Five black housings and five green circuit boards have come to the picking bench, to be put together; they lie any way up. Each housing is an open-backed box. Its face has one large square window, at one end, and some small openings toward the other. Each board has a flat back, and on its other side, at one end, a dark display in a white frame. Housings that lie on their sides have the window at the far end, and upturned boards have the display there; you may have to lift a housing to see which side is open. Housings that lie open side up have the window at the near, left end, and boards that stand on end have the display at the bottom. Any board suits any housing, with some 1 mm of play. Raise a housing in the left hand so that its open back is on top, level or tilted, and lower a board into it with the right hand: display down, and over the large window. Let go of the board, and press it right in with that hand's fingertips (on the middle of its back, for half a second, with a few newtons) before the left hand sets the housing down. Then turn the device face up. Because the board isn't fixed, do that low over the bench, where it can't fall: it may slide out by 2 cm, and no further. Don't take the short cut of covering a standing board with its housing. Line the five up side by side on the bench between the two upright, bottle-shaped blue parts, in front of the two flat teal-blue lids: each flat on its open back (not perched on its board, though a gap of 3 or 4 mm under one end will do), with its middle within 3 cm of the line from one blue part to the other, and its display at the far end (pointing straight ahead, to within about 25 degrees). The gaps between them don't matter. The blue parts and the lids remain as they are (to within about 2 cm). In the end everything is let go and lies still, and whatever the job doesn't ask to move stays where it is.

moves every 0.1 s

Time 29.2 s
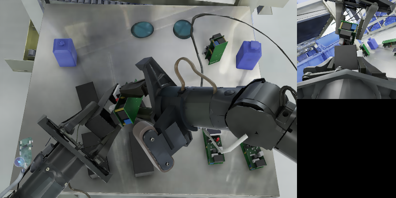C565 R495627308431564534543573447034 L484636306561498579566557450041

R498503505
R500503508
R501501508502500500490
R501501509504501498490
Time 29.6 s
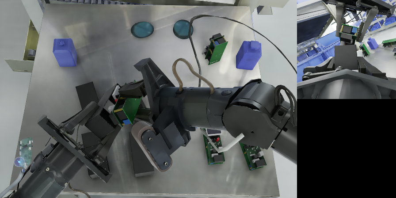C565 R495628308431565533543573447034 L484636306561498579566557450041

R502501511505502497490
R502500509505502498490
R500498506506504497490
R499497506508507496490
